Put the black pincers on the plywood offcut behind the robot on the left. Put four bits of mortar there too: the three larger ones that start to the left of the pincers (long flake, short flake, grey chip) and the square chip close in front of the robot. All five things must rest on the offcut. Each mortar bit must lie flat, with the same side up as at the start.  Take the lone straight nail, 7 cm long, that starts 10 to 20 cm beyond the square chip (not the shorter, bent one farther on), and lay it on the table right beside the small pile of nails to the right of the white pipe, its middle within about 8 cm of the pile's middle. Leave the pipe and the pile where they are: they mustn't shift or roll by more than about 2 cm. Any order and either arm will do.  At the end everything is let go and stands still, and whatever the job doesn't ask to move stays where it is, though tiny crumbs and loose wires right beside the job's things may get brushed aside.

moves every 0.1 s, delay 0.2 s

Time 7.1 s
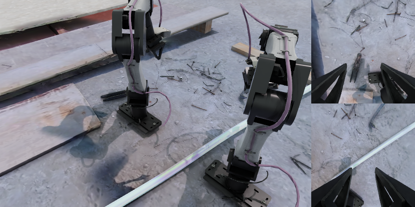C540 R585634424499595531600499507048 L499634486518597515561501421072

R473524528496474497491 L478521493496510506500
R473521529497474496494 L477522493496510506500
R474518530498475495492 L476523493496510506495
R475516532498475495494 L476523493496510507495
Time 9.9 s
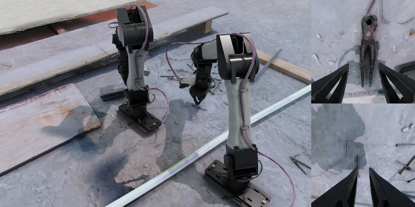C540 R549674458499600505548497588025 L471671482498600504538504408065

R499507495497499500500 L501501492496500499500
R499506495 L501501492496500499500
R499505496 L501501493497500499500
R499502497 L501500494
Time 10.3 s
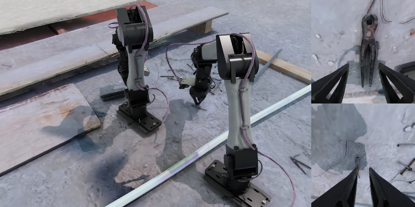C540 R549675458499600504548497588025 L471672481498600503538504408065

R499501497 L501500496
R499501498 L501500498
hold
hold
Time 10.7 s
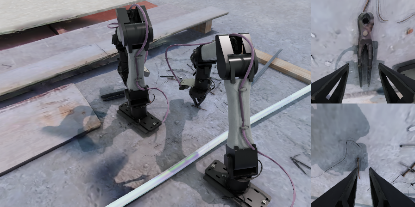C540 R549676458499600503548498588025 L471672480499600501538501407065

hold
R501504493498501500500 L502505500
R502508488496502499500 L504509499
R502510489496502499500 L504514500
R501508494497501499500 L502515504
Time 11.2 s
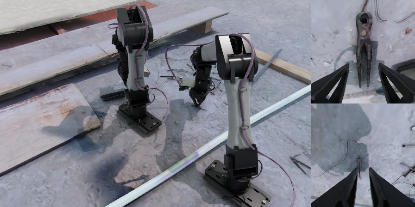C540 R549677456499600501547500588025 L472673478499600499538500407065

R501508497497501500500 L500515507
R501508497497501500500 L499513509503499501500
R501510497497502499500 L499510510504499501500
R501513496496502499500 L499508510504499501500
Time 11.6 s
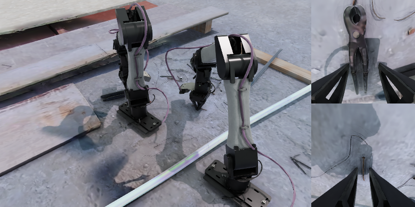C540 R549679454499600499547502588025 L472677477500600497537498407064

R502514495496502499492 L499506509504499501490
R502516495495501499492 L499506508503499501490
R502516495495501499489 L500505507502499501484
R502517494495501499492 L501505505502499500489
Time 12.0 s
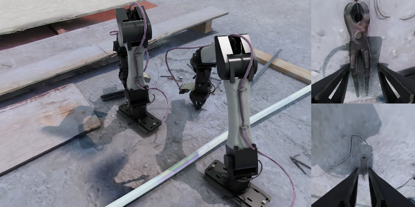C540 R549679454499600498547502588018 L472679478499600499537500407055

R502516494496502499492 L501505503501499500484
R502516494496502499495 L503505500500499499489
R502514494496502499492 L503504499499499499484
R502512494497501499500 L503504499499499499485
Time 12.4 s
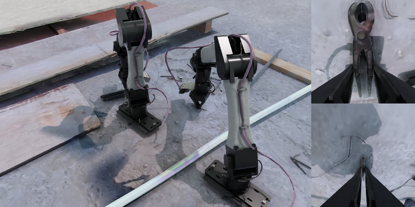C540 R549679454499600498547502588004 L471679479498600501537502407039

R502509495 L503504499499499499461
R502507496498501500500 L503503499499499499461
R501503497499502500500 L503498499499499499461
R501499499501502500498 L503492499
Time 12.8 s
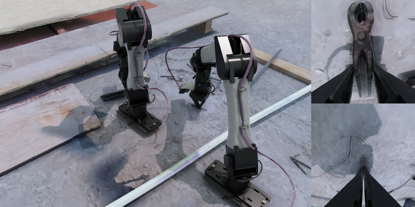C540 R549679454499600498547502588002 L471679479498600501538502407039

R501489502503502500498 L503483499
R500478504506501501498 L503473499
R500472505507501501498 L501468501
R500465506507501501498 L499467506503500500490
R500468507507502501498 L499474508504500501490
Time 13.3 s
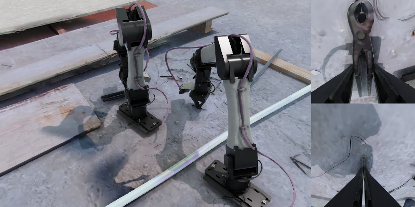C540 R549678454499600498547502588002 L472676477499600497538497407039

R500475506505502501498 L499481507504500500490
R500480506505502501498 L499485507503500500490
R500481507505502501498 L499486509504500501490
R500481507505501501498 L498486510505500501490
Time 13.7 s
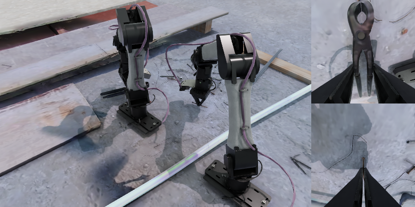C540 R549675454499600500547501588002 L472673476499600496538497407039

R500481507505501501498 L498486511505500501490
R500483507505501501498 L498488510505499501490
R500488506504501500498 L499492507503499500490
R500495503 L500497502
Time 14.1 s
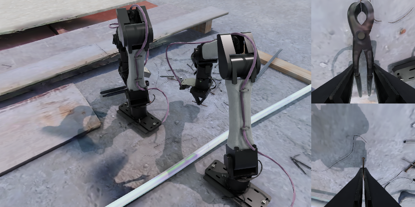C540 R549671455498600503547498588002 L472670479499600499538500407039

hold
R501502500
R501502500
R501502500
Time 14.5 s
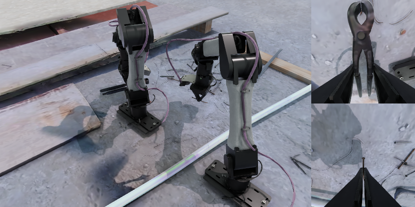C540 R549669456498600505548497588002 L472670479499600500538500407039

R501502500
R501502500
R501502500
R501502500
R501502500
hold
R507494492500501500498 L491497500
R513486485501501500498 L482494499
R520481475502502500498 L473494496500497501490
R526476469503503500498 L469497492499496501490
R529480467503505500498 L470500486498493500490
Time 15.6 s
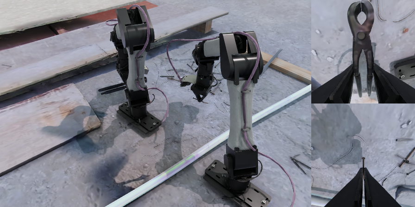C540 R551668452499600505550497587002 L467668480499600502542503409039

R529486467502506500498 L470502483497490500490
R529495466501506500498 L471501482498488500490
R529499465501507500498 L471501482498487500490
R529500466502507500498 L471501481498486500490
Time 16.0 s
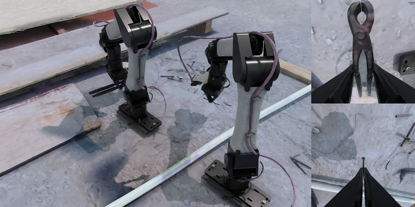C540 R561662442499600507557495582002 L457667476499600502555502417039

R528499468503507500498 L472501481498485500490
R528499470503506500498 L472502480498485500490
R528500470503506499498 L472502480499484500490
R528501469503506499498 L472502480499484500490
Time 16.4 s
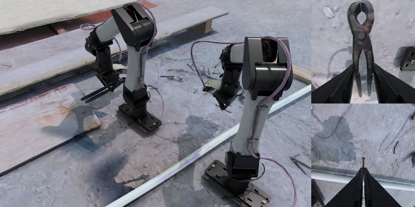C540 R571661430500600508566494575002 L448667470499600501571502430039

R528501469503506499498 L471501481499484500490
R528501469503506498498 L471501481499484500490
R528501469503505498498 L470501481499483500490
R528502468502505498498 L471502481499482500490
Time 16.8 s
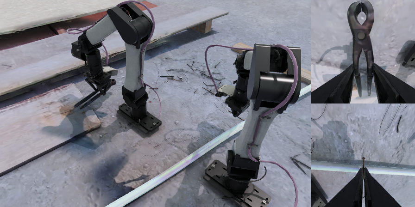C540 R579661421502600510573492568002 L440667465499600500582501443039

R528502468502505498498 L472502480499482500490
R527502468501505498498 L472502480499481501490
R526503467500504497498 L472502480499481501490
R526503467500504497498 L472502480499481501490
